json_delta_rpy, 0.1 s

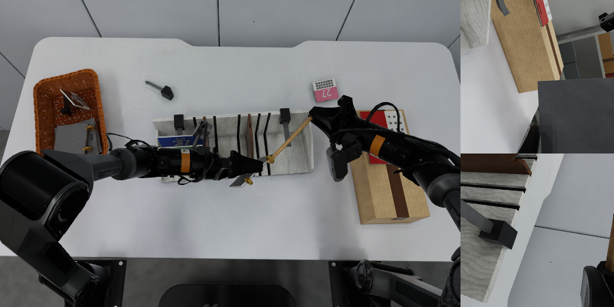R 329 -188 254, 61 67 -42, 29 30 91, 16. L 229 -43 203, 4 -97 -25, -25 -26 93, 88. Camera -5 3 877, 37 -1 -93, 0 -100 1

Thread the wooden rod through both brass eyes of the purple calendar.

{"right": {"position": {"x": -4.7, "y": 4.5, "z": -0.3}, "grip": 0.00}, "left": {"position": {"x": -0.2, "y": 0.3, "z": -0.3}, "grip": 0.48}}
